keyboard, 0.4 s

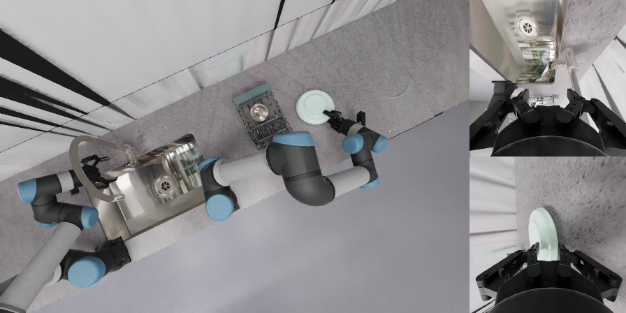R 460 1146 306, -50 63 59, 40 78 -48, 42. L -536 998 37, 64 70 30, -43 0 90, 85. Camera 1422, -1 100 9, 100 1 0

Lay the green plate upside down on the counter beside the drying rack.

R> d3 f7 s2 k1 l1
